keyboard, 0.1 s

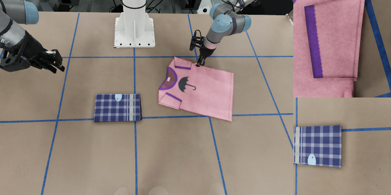R -331 558 372, 30 95 1, -95 30 -4, 37. L 361 792 596, 0 100 0, 27 0 96, 12. Camera 809, 5 91 41, 100 -5 0

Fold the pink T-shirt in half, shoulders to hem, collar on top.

L> a1 r20 s5 x12
